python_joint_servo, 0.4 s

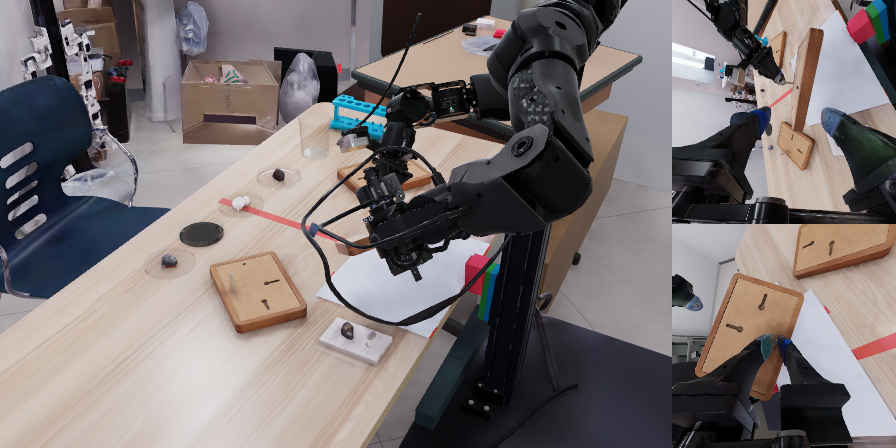R joints 26 15 -41 69 65 31 -62, 243 62 132, -13 79 -60, 70 -36 -62, 7. L joints 63 -68 -21 104 33 -1 -49, 159 183 203, 34 -79 -51, -61 22 -76, 63. Camera -191 1009 794, 40 -73 -56, -87 -48 2
right.servo_j([0.446, 0.267, -0.716, 1.201, 1.129, 0.536, -1.076])
right.gripper.move(0.007)
left.servo_j([1.100, -1.184, -0.373, 1.817, 0.579, -0.010, -0.851])
left.gripper.move(0.063)

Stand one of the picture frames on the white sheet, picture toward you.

right.servo_j([0.477, 0.245, -0.719, 1.169, 1.184, 0.579, -1.108])
right.gripper.move(0.000)
left.servo_j([1.070, -1.149, -0.391, 1.828, 0.656, -0.031, -0.876])
left.gripper.move(0.062)
